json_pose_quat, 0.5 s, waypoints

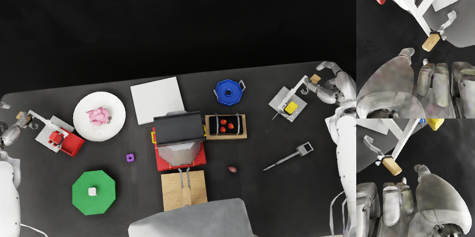R 555 -456 160, 66 44 -60, -55 84 1, 45, tips -45 -68 200, -43 -121 199, -19 -77 100, 0 -79 94, 19 -84 81. L 580 440 163, 66 -45 -61, 56 83 0, 44, tips -47 72 199, -45 124 199, -17 76 101, 2 78 95, 21 81 85. Camera 181 25 1073, 32 -5 -95, -16 -99 0
{"right": {"position": [0.555, -0.456, 0.160], "rotation": [0.427, -0.253, 0.858, 0.133], "gripper": 0.045, "thumb": [-0.045, -0.068, 0.200], "index": [-0.043, -0.121, 0.199], "middle": [-0.019, -0.077, 0.100], "ring": [0.000, -0.079, 0.094], "little": [0.019, -0.084, 0.081]}, "left": {"position": [0.580, 0.440, 0.163], "rotation": [0.422, 0.263, 0.858, -0.130], "gripper": 0.044, "thumb": [-0.047, 0.072, 0.199], "index": [-0.045, 0.124, 0.199], "middle": [-0.017, 0.076, 0.101], "ring": [0.002, 0.078, 0.095], "little": [0.021, 0.081, 0.085]}}

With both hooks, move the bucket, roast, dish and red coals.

{"right": {"position": [0.558, -0.476, 0.158], "rotation": [0.423, -0.245, 0.864, 0.121], "gripper": 0.047}, "left": {"position": [0.581, 0.439, 0.160], "gripper": 0.047}}
